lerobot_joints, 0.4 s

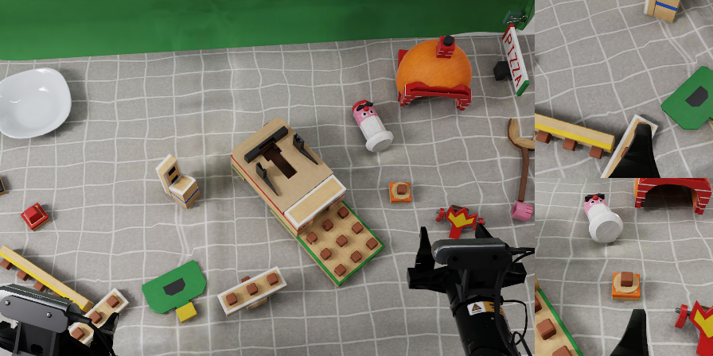R joints 32 78 -21 60 -37 -39, 326 -227 114, 88 -6 -47, -4 -100 6, 70. L joints 2 48 -33 -25 39 36, 242 249 168, 65 -24 -72, -34 -94 0, 57. Camera 94 41 929, 38 -3 -92, -7 -100 0
{"right_j1.pos": 31.9, "right_j2.pos": 78.3, "right_j3.pos": -21.1, "right_j4.pos": 59.9, "right_j5.pos": -37.2, "right_j6.pos": -38.8, "right_grip.pos": 70, "left_j1.pos": 1.9, "left_j2.pos": 48.3, "left_j3.pos": -33.2, "left_j4.pos": -25.2, "left_j5.pos": 38.8, "left_j6.pos": 36.3, "left_grip.pos": 58}

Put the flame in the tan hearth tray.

{"right_j1.pos": 25.0, "right_j2.pos": 85.6, "right_j3.pos": -31.2, "right_j4.pos": 82.0, "right_j5.pos": -30.5, "right_j6.pos": -53.8, "right_grip.pos": 69, "left_j1.pos": 1.9, "left_j2.pos": 48.3, "left_j3.pos": -33.2, "left_j4.pos": -25.2, "left_j5.pos": 38.8, "left_j6.pos": 36.3, "left_grip.pos": 58}
